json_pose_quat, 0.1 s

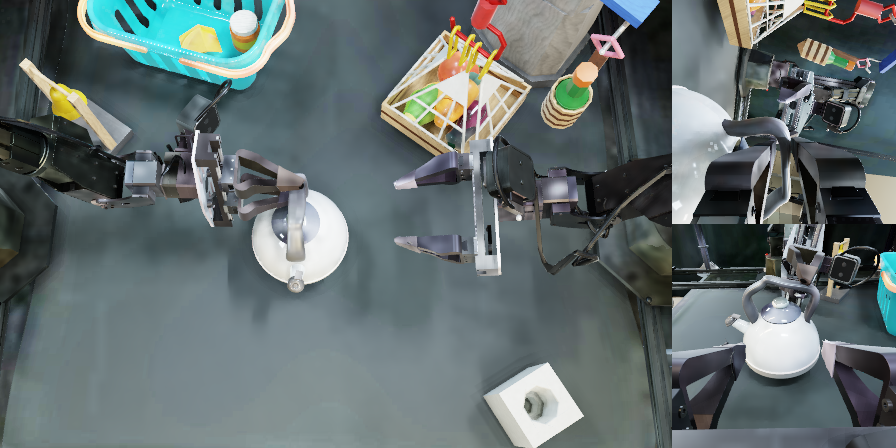R -14 -103 149, 2 97 -23, 100 -3 -1, 60. L 16 31 150, 0 -100 -1, 20 -1 98, 9. Camera -242 -14 848, 29 0 -96, 0 -100 0
{"right": {"position": [-0.014, -0.103, 0.149], "rotation": [0.435, -0.565, -0.544, -0.441], "gripper": 0.060}, "left": {"position": [0.016, 0.031, 0.150], "rotation": [0.698, 0.708, 0.072, -0.072], "gripper": 0.009}}

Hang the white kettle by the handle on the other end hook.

{"right": {"position": [-0.016, -0.102, 0.152], "rotation": [0.439, -0.559, -0.545, -0.445], "gripper": 0.061}, "left": {"position": [0.031, 0.026, 0.197], "rotation": [0.712, 0.695, 0.089, -0.057], "gripper": 0.000}}
